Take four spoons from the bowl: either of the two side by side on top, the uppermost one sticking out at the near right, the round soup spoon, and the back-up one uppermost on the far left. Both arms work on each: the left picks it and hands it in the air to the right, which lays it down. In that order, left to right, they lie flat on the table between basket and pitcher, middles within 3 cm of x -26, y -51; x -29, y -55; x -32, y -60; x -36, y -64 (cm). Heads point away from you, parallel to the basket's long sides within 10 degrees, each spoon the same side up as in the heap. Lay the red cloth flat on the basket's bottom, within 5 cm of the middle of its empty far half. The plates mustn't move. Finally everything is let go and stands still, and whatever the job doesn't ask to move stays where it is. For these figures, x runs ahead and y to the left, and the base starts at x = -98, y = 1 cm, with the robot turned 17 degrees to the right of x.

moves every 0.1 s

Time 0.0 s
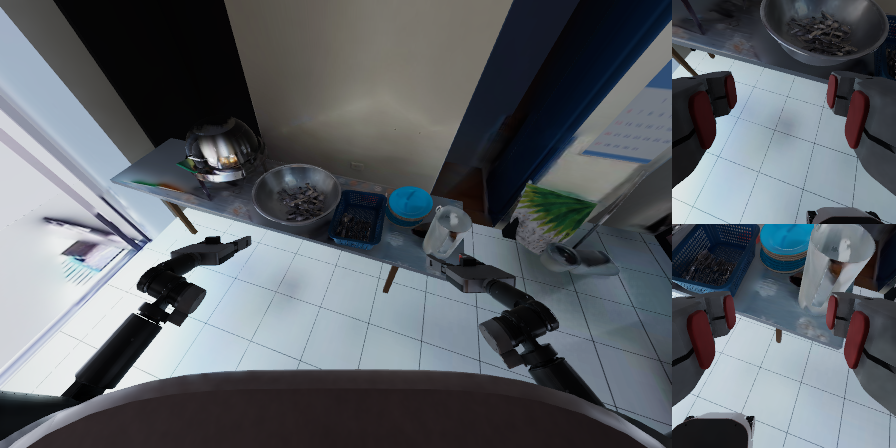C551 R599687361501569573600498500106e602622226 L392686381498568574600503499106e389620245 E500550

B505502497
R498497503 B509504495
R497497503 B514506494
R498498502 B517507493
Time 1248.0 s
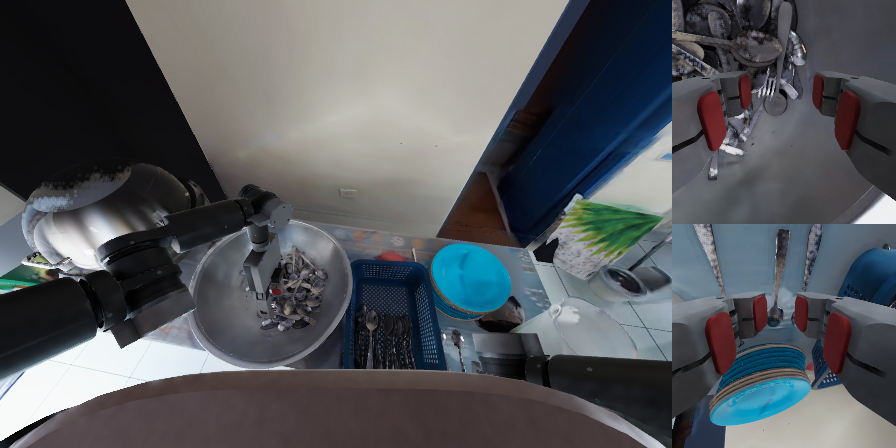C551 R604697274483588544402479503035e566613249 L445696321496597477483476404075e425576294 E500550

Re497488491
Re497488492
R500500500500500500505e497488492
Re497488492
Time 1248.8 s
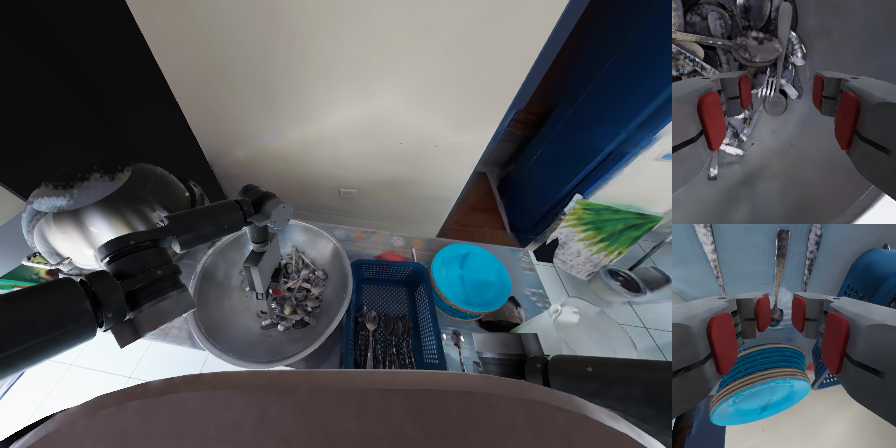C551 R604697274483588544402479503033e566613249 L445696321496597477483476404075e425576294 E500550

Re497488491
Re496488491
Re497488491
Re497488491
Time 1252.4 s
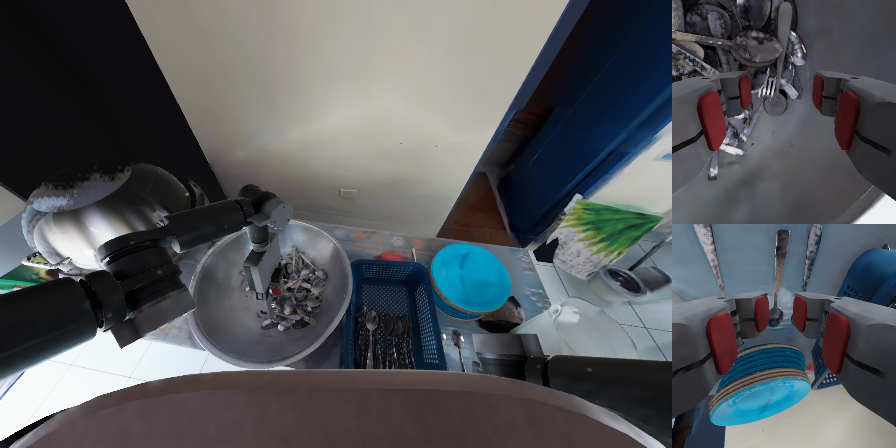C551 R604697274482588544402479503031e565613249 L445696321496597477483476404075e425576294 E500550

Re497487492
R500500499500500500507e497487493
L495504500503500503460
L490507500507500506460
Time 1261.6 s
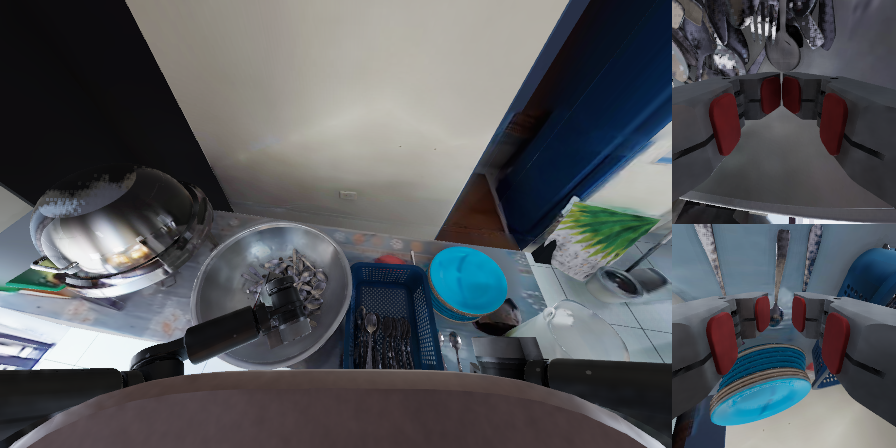C551 R605702272482588544402479503034e566613245 L428713317460590517483510402009e425616261 E500550

R500501500500500500506 L500503500
L500503500
L500503500
R500501500500500500506 L500503500
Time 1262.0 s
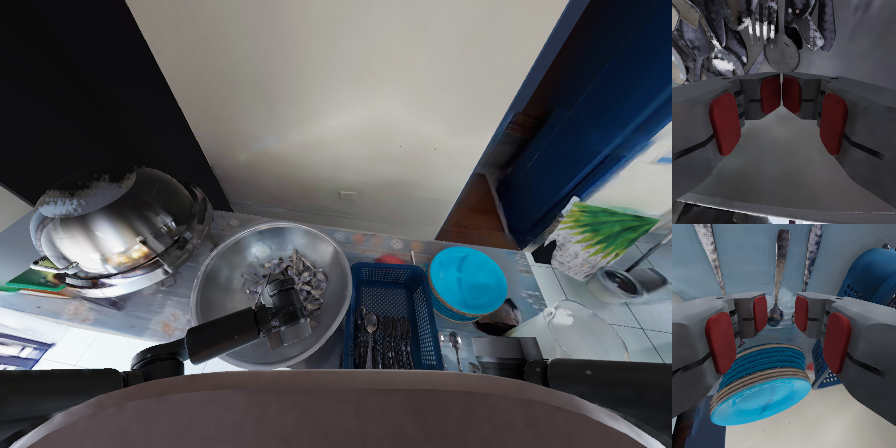C551 R605702272482588544402479503037e566613245 L428713317459590517482510402009e425616261 E500550

L500503500
L500503500
R500500500500500500505 L500503500
L500503500
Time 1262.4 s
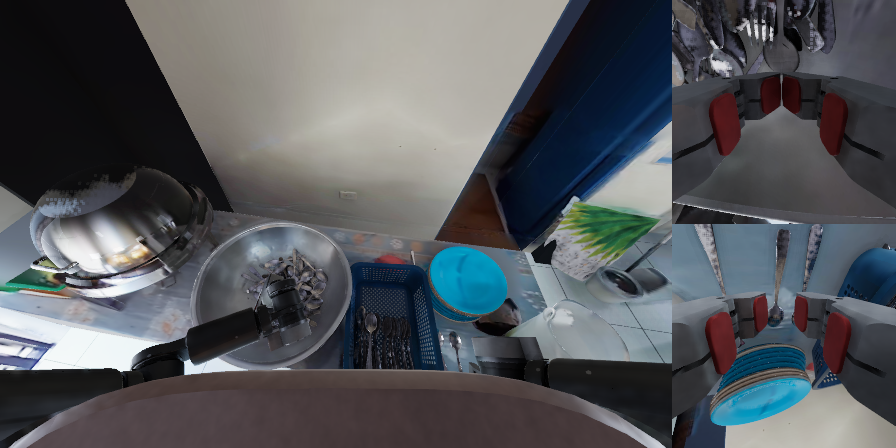C551 R605702272482588544402479503033e566613245 L428715317459590517482510402009e425615261 E500550

L500503500
L500503500
L500503500
L500503500
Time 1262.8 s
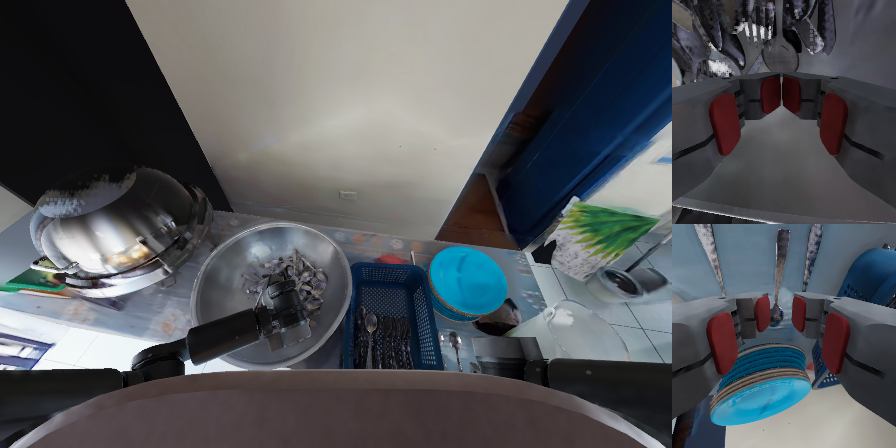C551 R605702272482588544402479503032e566613245 L428716317459590517482510402009e425615261 E500550

L500503500
L500503500
L501503500
L500503500
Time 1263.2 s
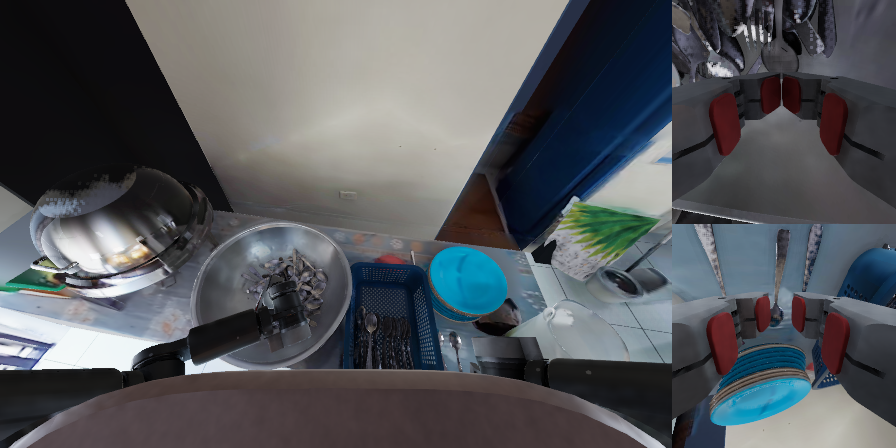C551 R605702272482588544402479503033e566613245 L428717317459590517482511402009e425615261 E500550

R500501500500500500506 L500503501
L500503500
L500503500
L500503500
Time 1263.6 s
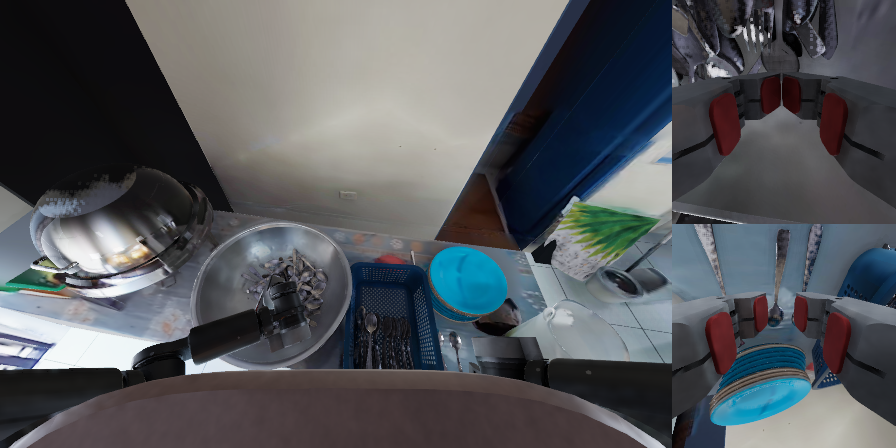C551 R605702272482588544402479503036e566613245 L428718317459590517482511402009e425615261 E500550

L500503500
L500503500
L500503500
L500503500
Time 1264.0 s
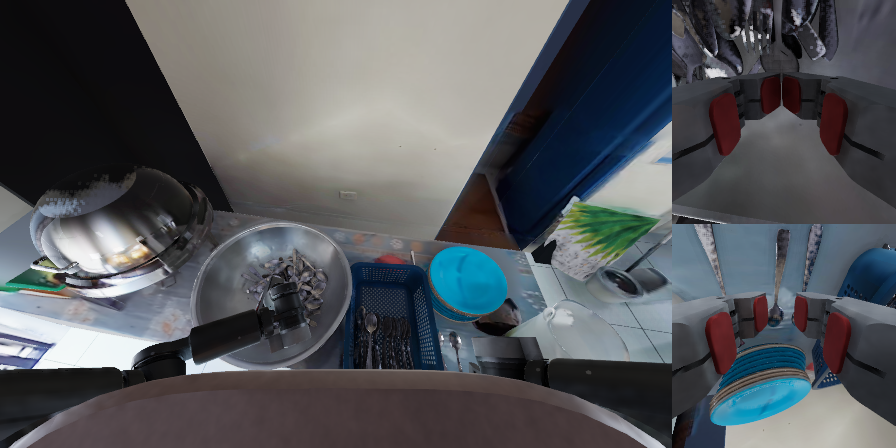C551 R605702272482588544402479503032e566613245 L428718317459590517482511402009e426615261 E500550

L500503500
L500503500
L500503500
L500503500
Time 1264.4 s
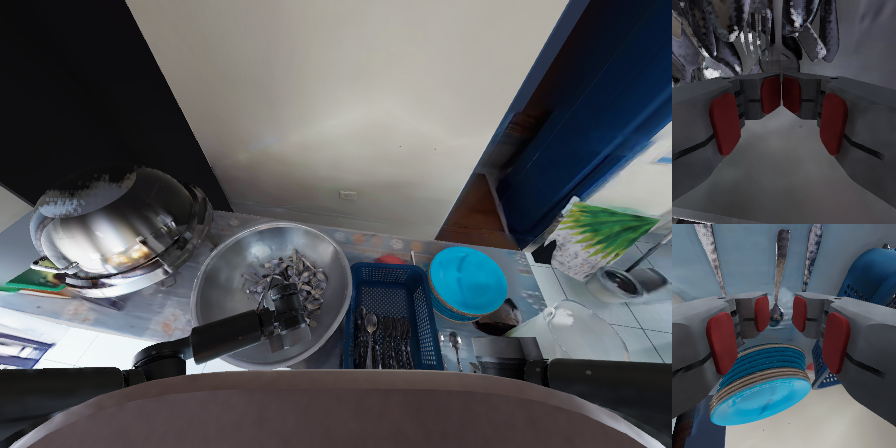C551 R605702272482588544402479503031e566613245 L428719317459590517482511402009e426615261 E500550

L500503500
R500501500500500500505 L500500500
R500501500 L500500500
hold
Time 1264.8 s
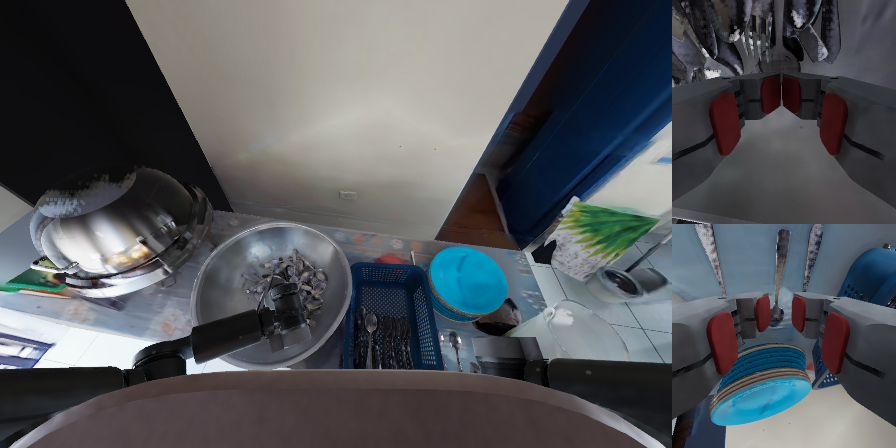C551 R605702272482588544402479503030e566613245 L428719318459590517482511402009e426615261 E500550

hold
hold
hold
hold
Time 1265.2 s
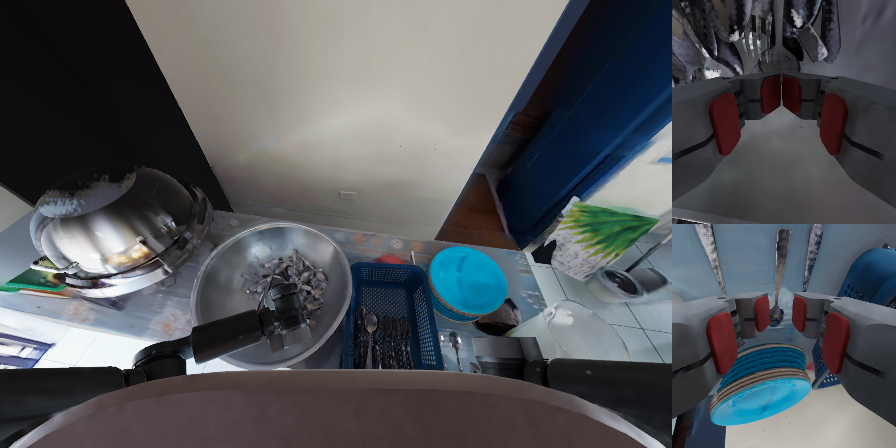C551 R605702272482588544402479503034e566613245 L428720318459590517482511402009e426615261 E500550

R500500500500500500505
hold
hold
R500501500500500500506
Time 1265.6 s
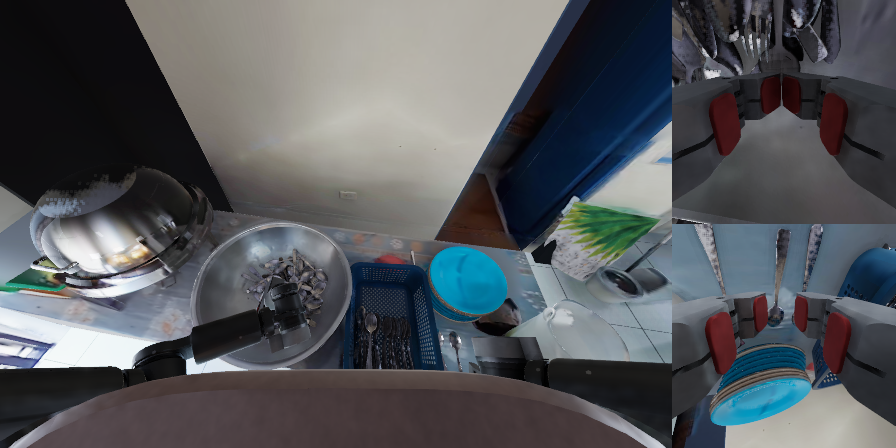C551 R605702272482588544402479503036e566613245 L428720318459590517482511402009e426615261 E500550

hold
hold
hold
hold
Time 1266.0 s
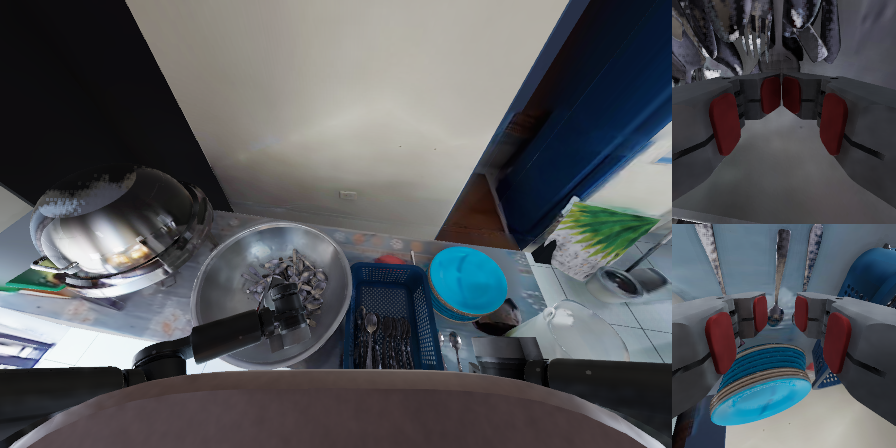C551 R605702272482588544402479503034e566613245 L428720318459590517482511402009e426615261 E500550

hold
hold
R500500500500500500505
hold
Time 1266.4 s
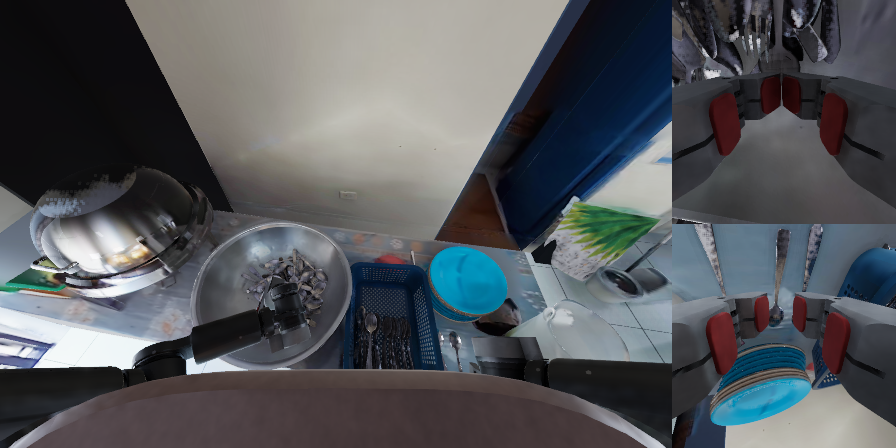C551 R605702272482588544402479503032e566613245 L428720318459590517482511402009e426615261 E500550

hold
R500501500500500500506
hold
hold
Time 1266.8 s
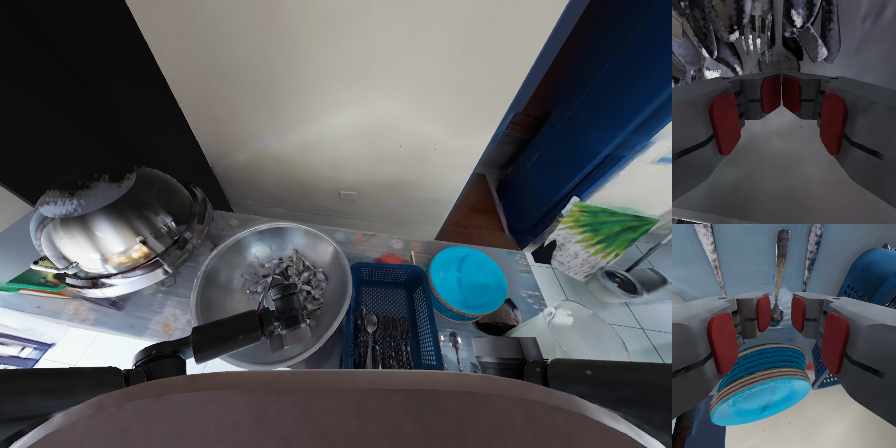C551 R605702272482588544402479503029e566613245 L428720318459590517482511402009e426615261 E500550

R500500500500500500506
hold
hold
R500501500500500500505
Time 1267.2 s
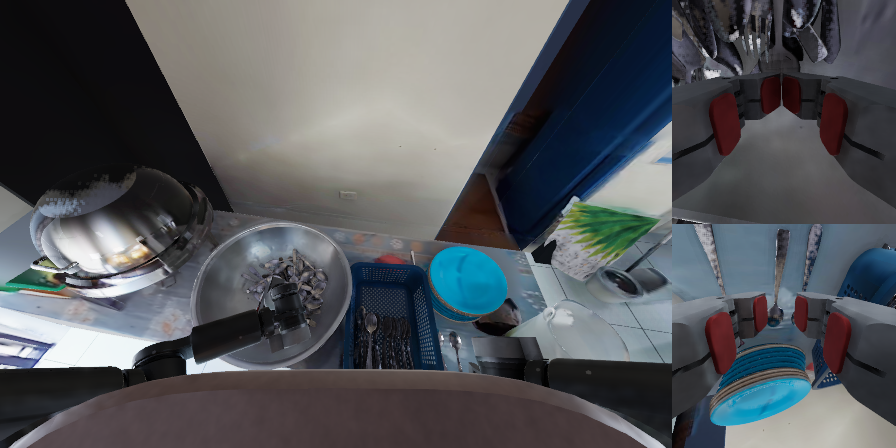C551 R605702272482588544402479503036e566613245 L428720318459590517482511402009e426615261 E500550

hold
hold
hold
R500501499500500500507
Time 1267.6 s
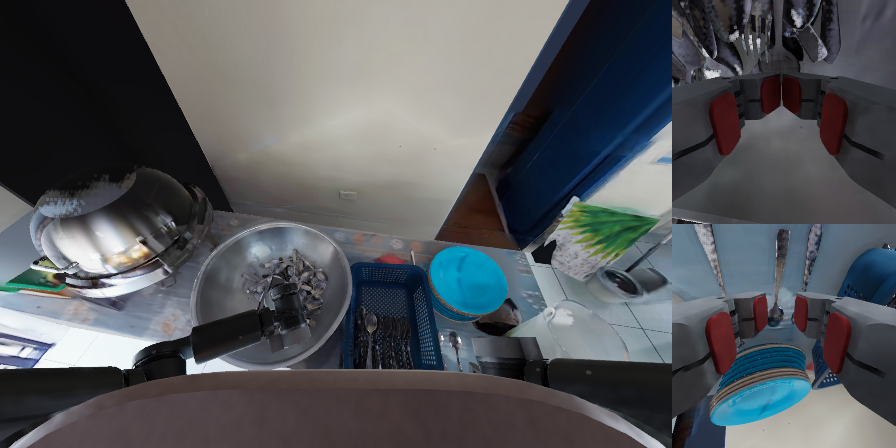C551 R605702272482588544402479503035e566613245 L428720318459590517482511402009e426615261 E500550

hold
hold
R500500500500500500506
hold
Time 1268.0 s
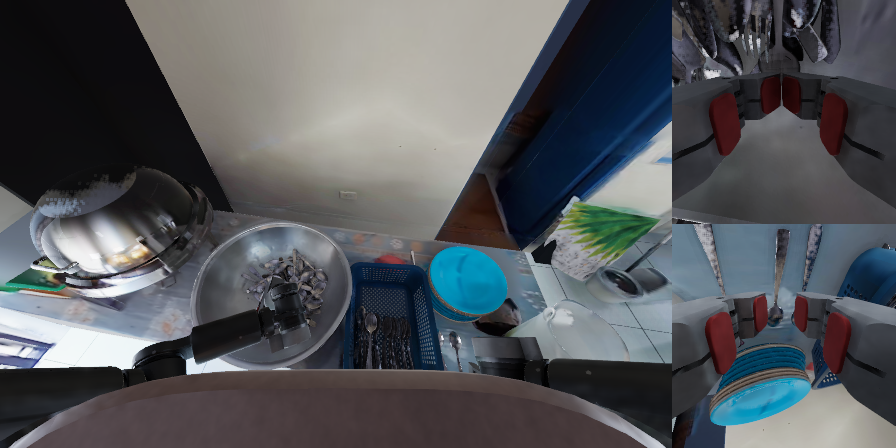C551 R605702272482588544402479503034e566613245 L428720318459590517482511402009e426615261 E500550

hold
hold
hold
hold
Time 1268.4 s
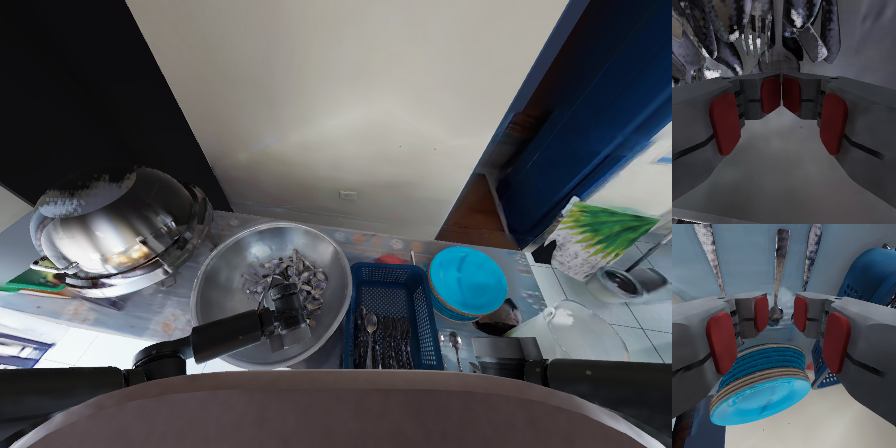C551 R605702272482588544402479503031e566613245 L428720318459590517482511402009e426615261 E500550

hold
R500501500500500500507
hold
hold
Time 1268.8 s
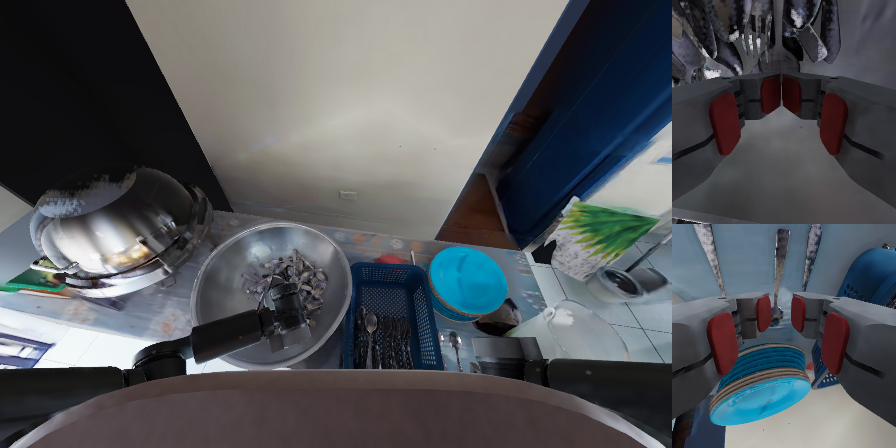C551 R605702272482588544402479503033e566613245 L428720318459590517482511402009e426615261 E500550

R500500500500500500506
hold
hold
R500501500500500500505
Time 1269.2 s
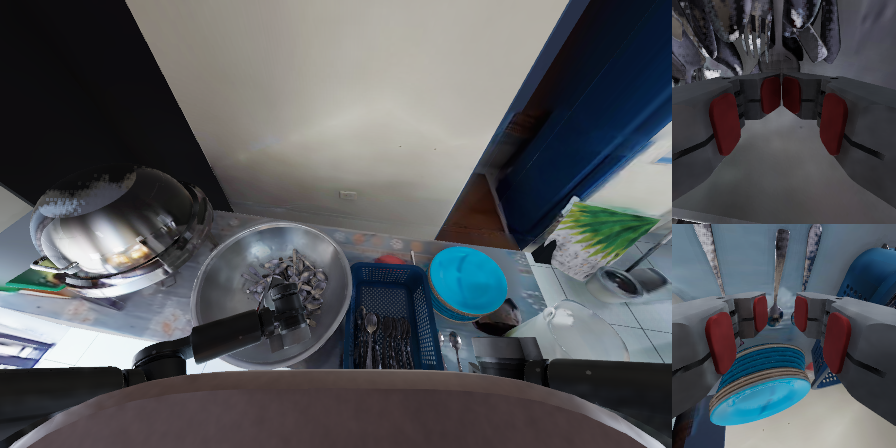C551 R605702272482588544402479503036e566613245 L428720318459590517482511402009e426615261 E500550

hold
hold
hold
hold
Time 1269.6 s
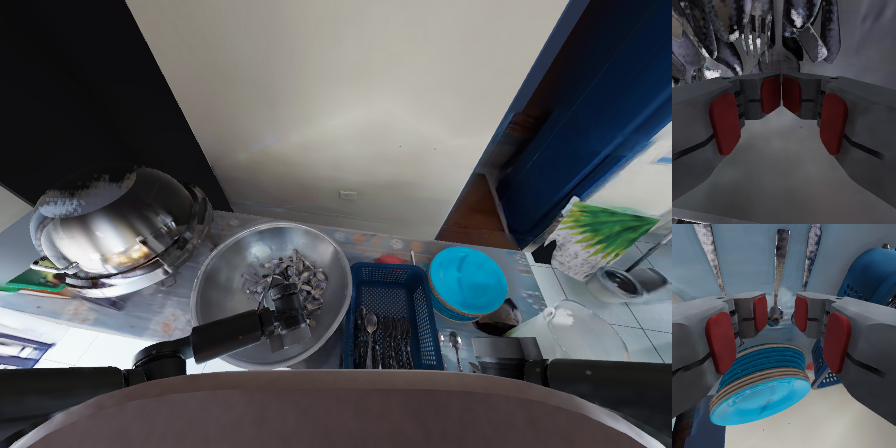C551 R605702272482588544402479503033e566613245 L428720318459590517482511402009e426615261 E500550

hold
hold
hold
hold
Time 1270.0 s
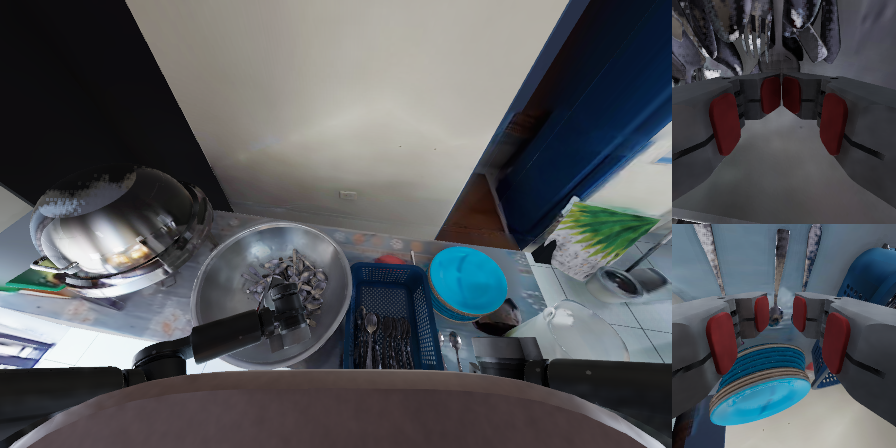C551 R605702272482588544402479503033e566613245 L428720318459590517482511402009e426615261 E500550

hold
R500501500500500500507
hold
hold
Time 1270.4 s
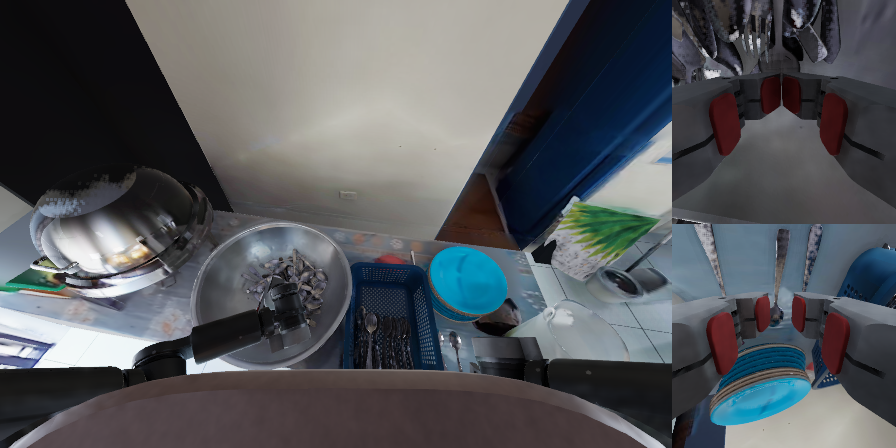C551 R605702272482588544402479503032e566613245 L428720318459590517482511402009e426615261 E500550

hold
hold
hold
hold
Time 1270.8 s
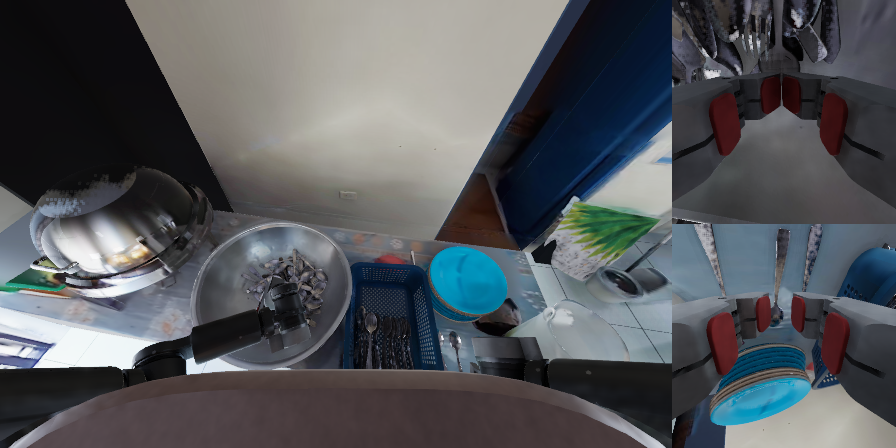C551 R605702272482588544402479503033e566613245 L428720318459590517482511402009e426615261 E500550

R500500500500500500507
hold
hold
R499501500500500500507
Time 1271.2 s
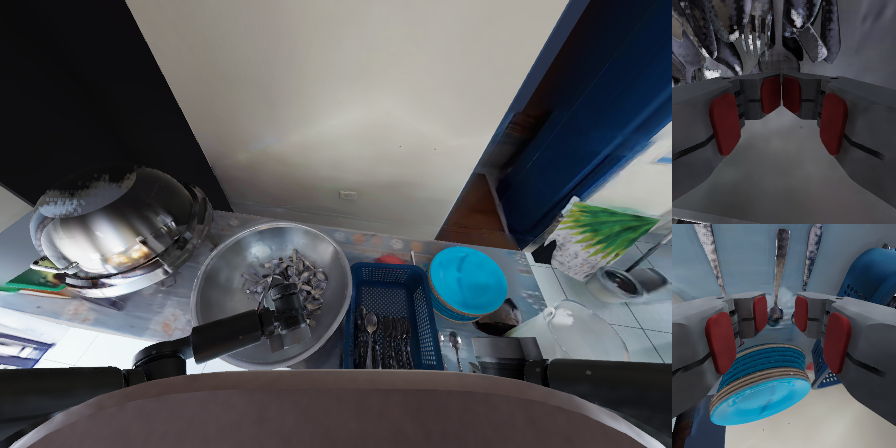C551 R605702272482588544402479503035e566613245 L428720318459590517482511402009e426615261 E500550

hold
hold
R500500500500500500507
hold
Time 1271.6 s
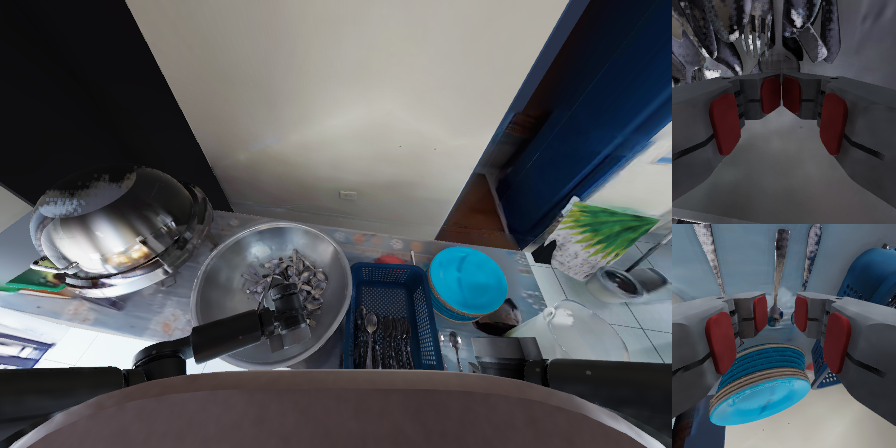C551 R605702272482588544402479503036e566613245 L428720318459590517482511402009e426615261 E500550

hold
hold
hold
hold
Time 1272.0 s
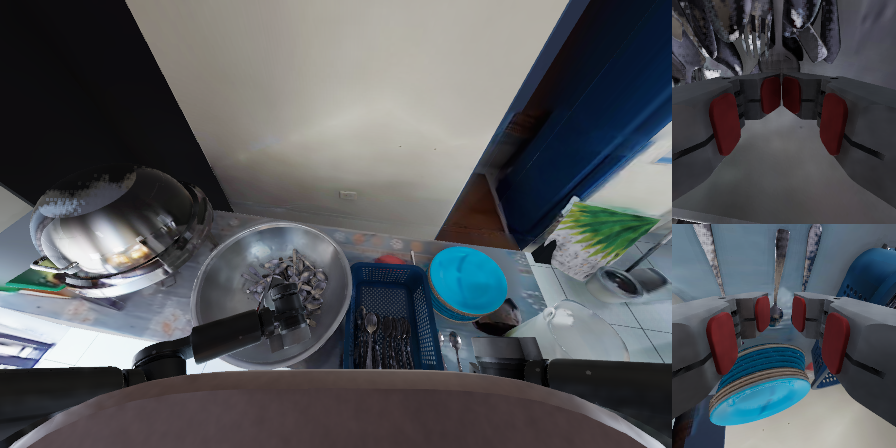C551 R605702272482588544402479503033e566613245 L428720318459590517482511402009e426615261 E500550

hold
hold
hold
hold
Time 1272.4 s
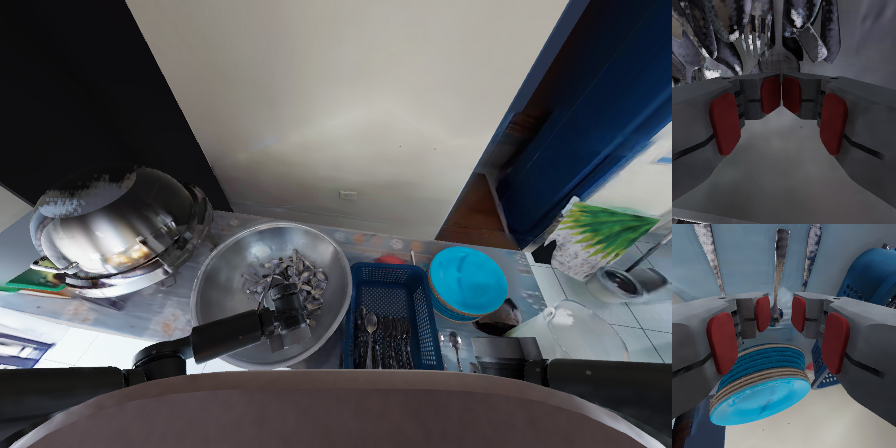C551 R605702272482588544402479503030e566613245 L428720318459590517482511402009e426615261 E500550

R500501500500500500506
hold
L490521504
L491522504
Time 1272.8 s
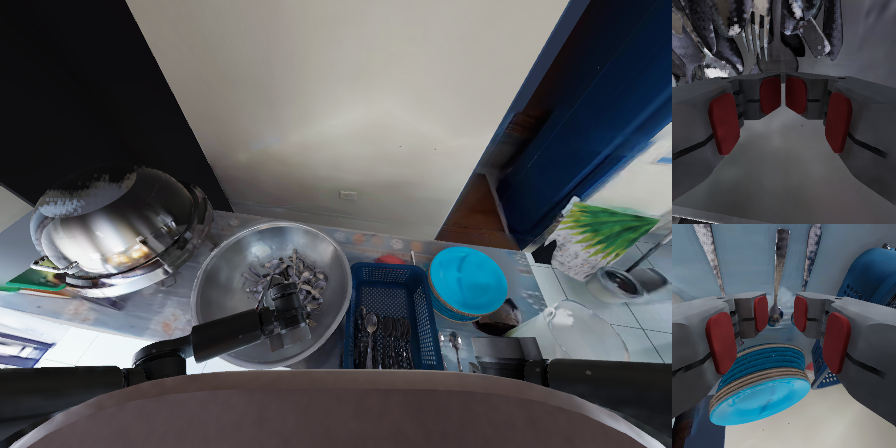C551 R605702272482588544402479503036e566613245 L427719319459589518481511402007e426614262 E500550

L500500500500500500500
L500500500500500500500
L498500503
hold
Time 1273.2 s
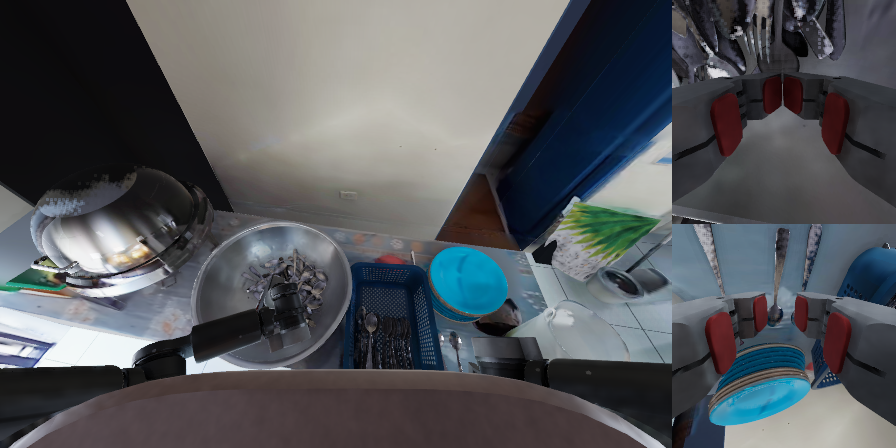C551 R605702272482588544402479503037e566613245 L427719319459589519481511403009e426614262 E500550

hold
hold
R500500500500500500505
hold
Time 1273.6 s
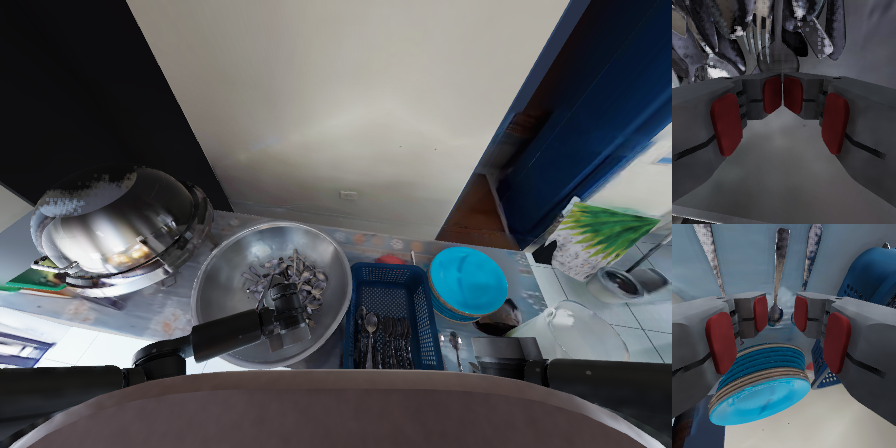C551 R605702272482588544402479503032e566613245 L427719319459589519480511403009e426614262 E500550

hold
R500501500500500500505
hold
hold
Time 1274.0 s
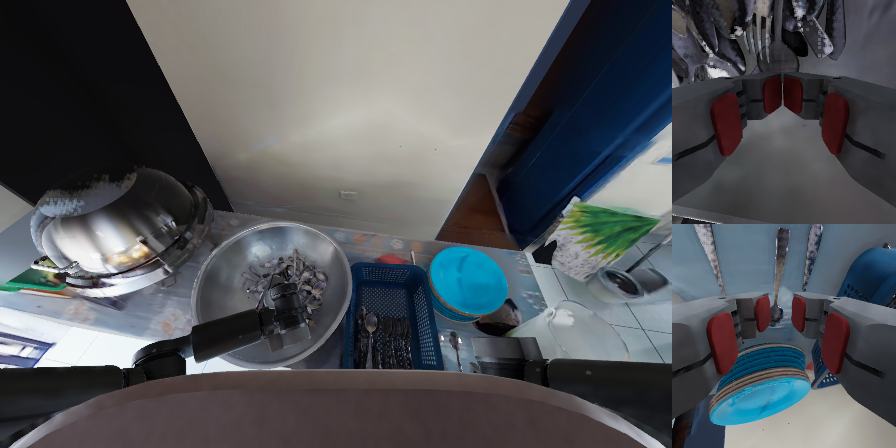C551 R605702272482588544402479503030e566613245 L427719319459589519480511403009e426614262 E500550

hold
hold
hold
hold
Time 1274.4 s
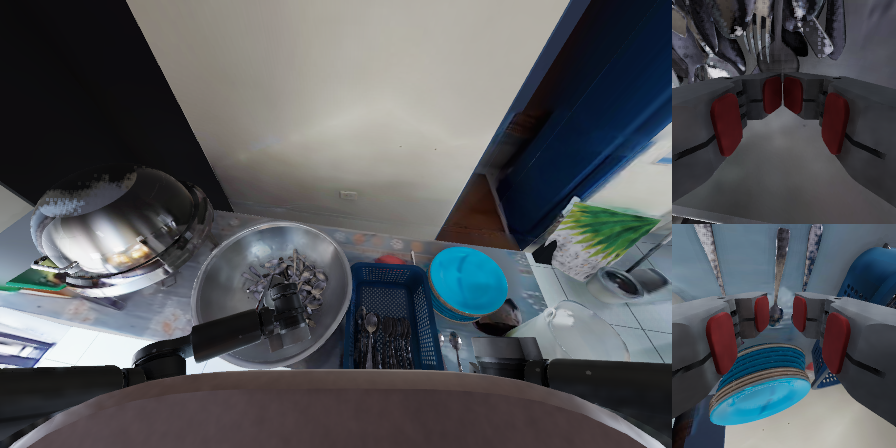C551 R605702272482588544402479503035e566613245 L427719319459589519480511403009e426614262 E500550

hold
hold
hold
R500500500500500500506
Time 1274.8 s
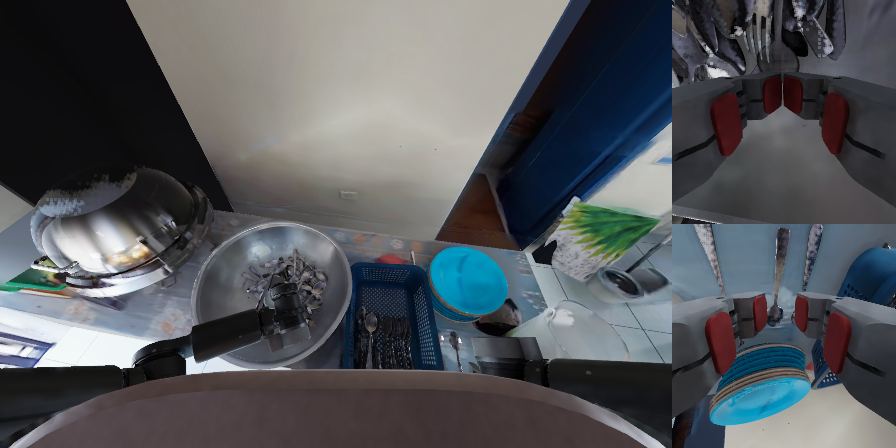C551 R605702272482588544402479503037e566613245 L427719319459589519480511403009e426614262 E500550

hold
hold
R500501500500500500507
hold
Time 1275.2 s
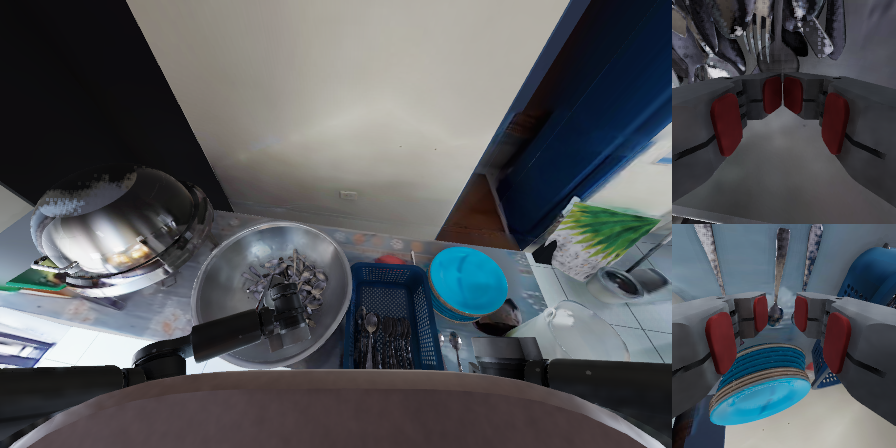C551 R605702272482588544402479503033e566613245 L427719319459589519480511403009e426614262 E500550

hold
hold
hold
hold
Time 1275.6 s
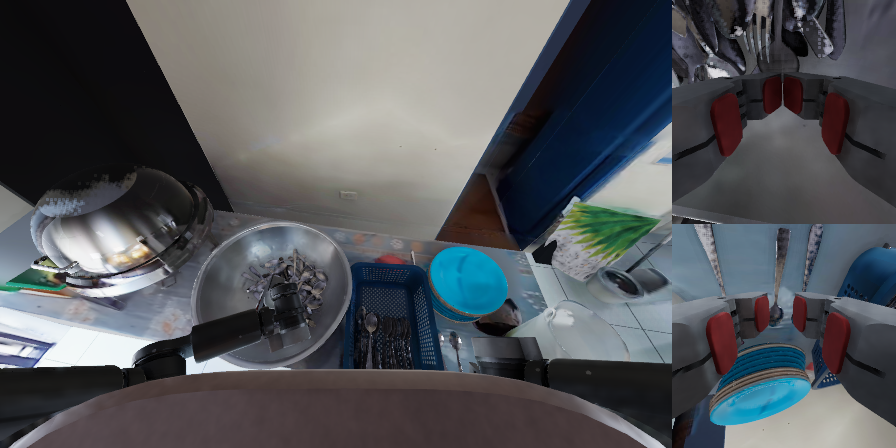C551 R605702272482588544402479503032e566613245 L427719319459589519480511403009e426614262 E500550

hold
hold
hold
hold
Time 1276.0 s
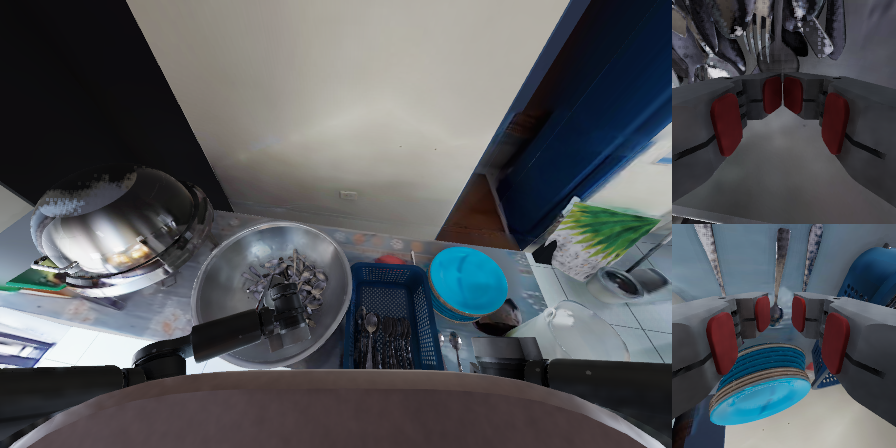C551 R605702272482588544402479503034e566613245 L427719319459589519480511403009e426614262 E500550

R500500500500500500506
hold
hold
hold
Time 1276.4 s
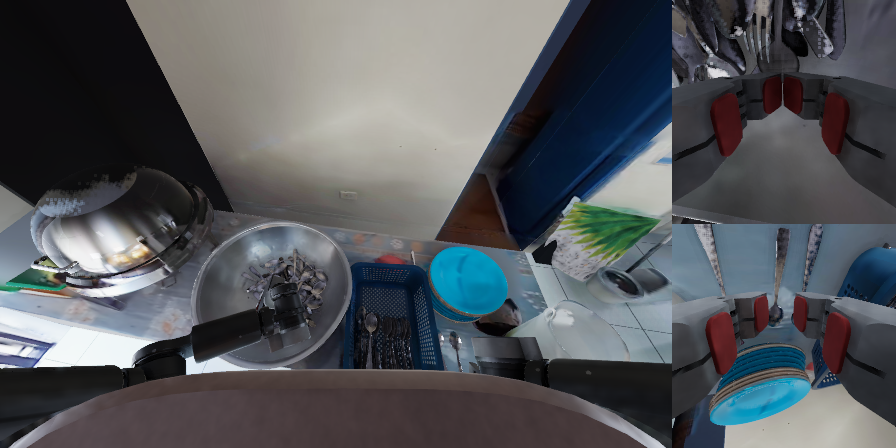C551 R605702272482588544402479503035e566613245 L427719319459589519480511403009e426614262 E500550

hold
hold
hold
L500494499
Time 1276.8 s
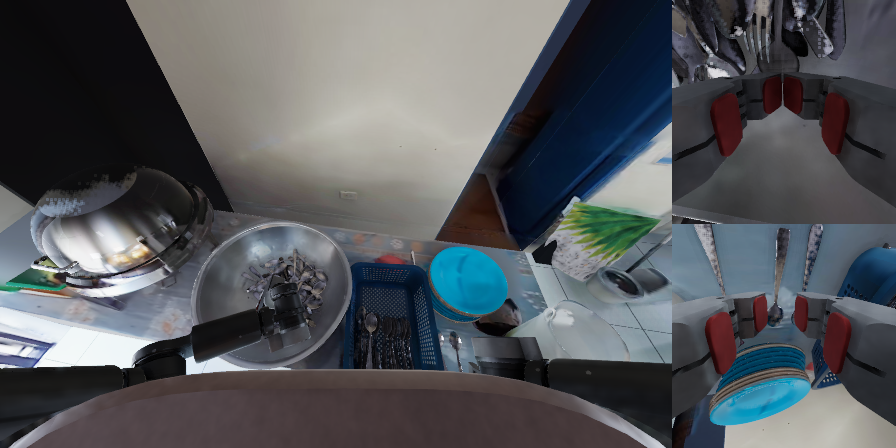C551 R605702272482588544402479503035e566613245 L427719319459589519480511403009e426615262 E500550

L500487499
L502486498
R500501500500500500505 L502485498
L507486497501501496540
